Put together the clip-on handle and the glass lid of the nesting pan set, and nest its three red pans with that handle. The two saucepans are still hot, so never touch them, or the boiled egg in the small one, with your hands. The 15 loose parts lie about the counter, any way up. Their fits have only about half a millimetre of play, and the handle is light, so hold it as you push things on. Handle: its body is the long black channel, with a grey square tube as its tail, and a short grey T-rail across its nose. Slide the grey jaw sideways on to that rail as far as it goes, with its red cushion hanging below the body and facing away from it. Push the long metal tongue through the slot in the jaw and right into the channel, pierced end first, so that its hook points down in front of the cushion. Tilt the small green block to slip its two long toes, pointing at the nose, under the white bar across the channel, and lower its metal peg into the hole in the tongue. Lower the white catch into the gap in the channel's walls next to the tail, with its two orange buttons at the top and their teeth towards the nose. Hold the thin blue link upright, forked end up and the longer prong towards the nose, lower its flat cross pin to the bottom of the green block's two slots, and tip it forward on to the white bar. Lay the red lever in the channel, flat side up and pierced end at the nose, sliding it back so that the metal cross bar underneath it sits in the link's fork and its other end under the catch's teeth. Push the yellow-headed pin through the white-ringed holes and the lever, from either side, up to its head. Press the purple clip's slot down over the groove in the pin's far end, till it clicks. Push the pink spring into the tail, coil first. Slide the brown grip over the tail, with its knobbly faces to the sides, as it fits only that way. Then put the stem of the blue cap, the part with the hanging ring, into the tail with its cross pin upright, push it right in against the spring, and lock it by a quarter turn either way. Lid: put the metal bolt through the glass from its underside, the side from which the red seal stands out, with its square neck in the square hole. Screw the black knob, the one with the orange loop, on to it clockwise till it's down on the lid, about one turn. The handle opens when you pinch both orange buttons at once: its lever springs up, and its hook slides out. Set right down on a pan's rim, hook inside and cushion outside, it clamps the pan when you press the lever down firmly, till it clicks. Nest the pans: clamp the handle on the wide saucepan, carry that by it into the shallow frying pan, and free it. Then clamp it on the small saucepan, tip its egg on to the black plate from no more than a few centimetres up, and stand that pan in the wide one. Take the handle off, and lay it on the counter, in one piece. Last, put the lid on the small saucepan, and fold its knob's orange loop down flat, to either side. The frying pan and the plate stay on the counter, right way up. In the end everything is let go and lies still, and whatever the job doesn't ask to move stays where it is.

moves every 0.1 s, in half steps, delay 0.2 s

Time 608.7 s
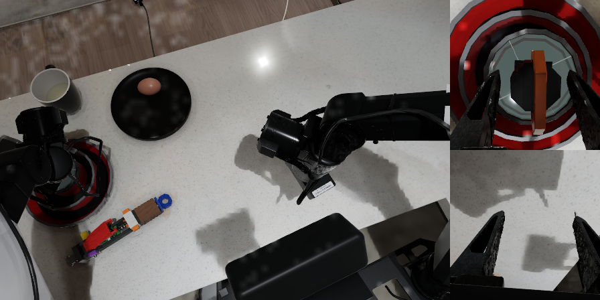C572 R537656286498600502550503413060 L408663291453587516534501594057

L499494502
L500496500
L500480500
L501462503
L499452506
L498450505506500501500
L496456500
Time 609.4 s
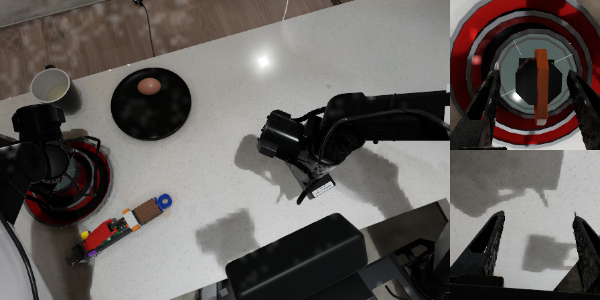C572 R537656286498600502550503413060 L408658290453587514534503594057

L494460493
L492472483
L493482477
L490486474
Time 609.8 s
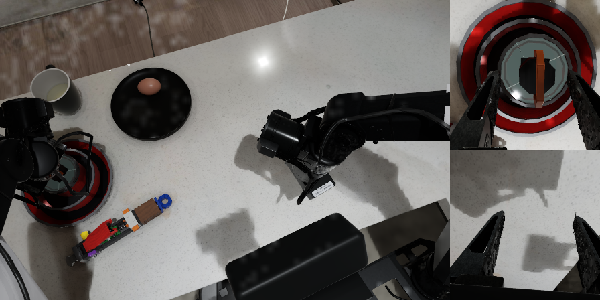C572 R537656286498600502550503413060 L408652289453587517534500594057

L491488476
L491492481
L492494483
L491498485
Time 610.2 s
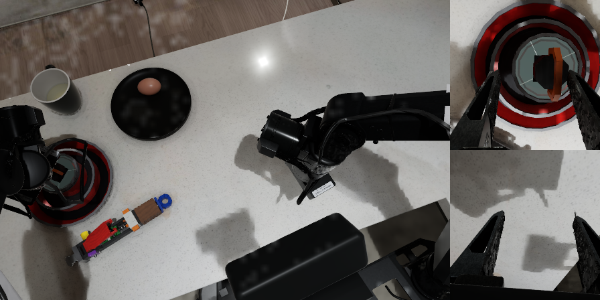C572 R537656286498600502550503413060 L406650285453587517534500594057

L491498485
L491500485
L491502485
L491504485
